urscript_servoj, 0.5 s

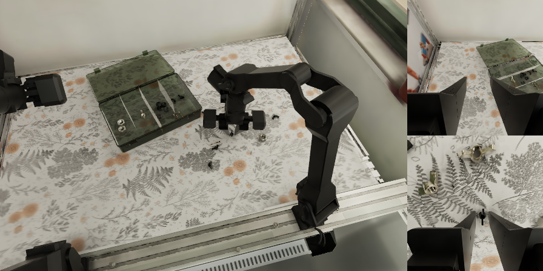R joints 21 110 69 -50 0 37, 307 -185 13, -1 0 -100, -27 -96 0, 19. L joints -1 71 74 -46 0 0, 352 300 282, 74 -1 -67, -2 -100 -1, 35. Camera -119 7 716, 52 -12 -84, -23 -97 0
servoj([0.3731, 1.9117, 1.1985, -0.8659, 0.0013, 0.6440]) # right
rq_move(200) # right
servoj([-0.0227, 1.2336, 1.2964, -0.7945, -0.0081, 0.0080]) # left
rq_move(150) # left

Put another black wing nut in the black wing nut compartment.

servoj([0.3719, 1.8749, 1.2412, -0.9459, 0.0012, 0.6421]) # right
rq_move(255) # right
rq_move(151) # left
